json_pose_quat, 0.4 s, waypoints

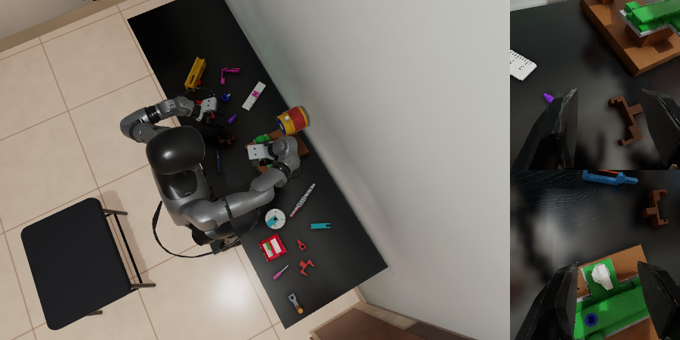R 257 14 128, -46 30 -84, 30 94 18, 47. L 210 209 98, 72 -47 -52, -47 -87 14, 49. Camera 87 -322 1257, 12 25 -96, 90 -44 0
{"right": {"position": [0.257, 0.014, 0.128], "rotation": [0.257, -0.121, -0.950, -0.127], "gripper": 0.047}, "left": {"position": [0.210, 0.209, 0.098], "rotation": [0.177, 0.852, -0.179, 0.459], "gripper": 0.049}}

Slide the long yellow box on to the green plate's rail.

{"right": {"position": [0.246, 0.011, 0.141], "rotation": [0.409, -0.246, -0.845, -0.241], "gripper": 0.048}, "left": {"position": [0.198, 0.312, 0.091], "rotation": [0.077, 0.915, 0.036, 0.394], "gripper": 0.050}}
